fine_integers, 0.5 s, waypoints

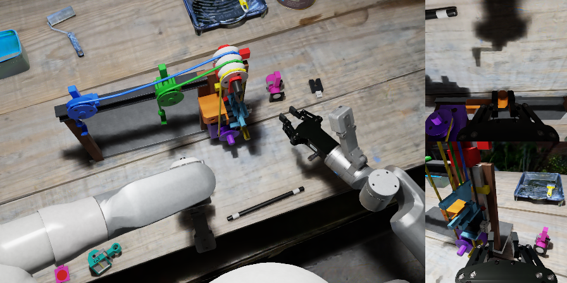R 454 -266 241, 92 34 -18, 34 -94 -6, 24. L 390 2 138, 26 -3 -97, 5 100 -2, 14. Camera 119 34 1067, 37 -12 -92, -31 -95 0
45373,-26566,24051,-22045,-3230,-18143,2450,39048,182,13751,636,28808,-304,1433

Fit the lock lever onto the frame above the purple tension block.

43983,-28937,26024,-20102,-4383,-18616,2527,42272,-2533,17868,517,28806,-251,0
